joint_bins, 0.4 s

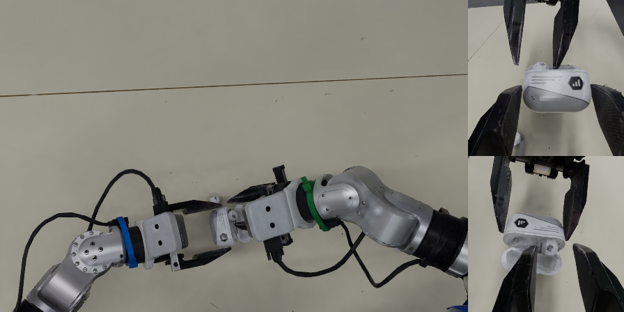R joints -64 -64 59 -26 37 19 42, 240 5 127, 2 77 -63, 91 24 33, 26. L joints -15 59 -29 -24 -39 4 -41, 223 33 109, 20 -94 -29, -98 -17 -11, 54. Camera 81 17 940, 28 -1 -96, -4 -100 0

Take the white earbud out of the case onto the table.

129 129 128 129 128 127 128 82 128 128 128 128 128 128 128 39
